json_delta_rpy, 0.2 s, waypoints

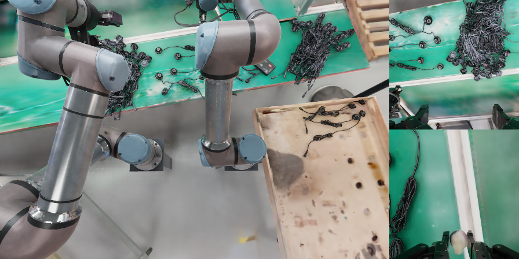R 698 -49 84, 0 0 -100, 100 3 0, 27. L 373 287 443, 53 -1 -85, -1 100 -2, 88. Camera -108 0 986, 23 -1 -97, -1 -100 0

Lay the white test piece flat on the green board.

{"right": {"position": {"x": 50.1, "y": -104.3, "z": -2.0}, "rotation": {"roll": -0.5, "pitch": 0.0, "yaw": -7.0}, "grip": 0.00}}
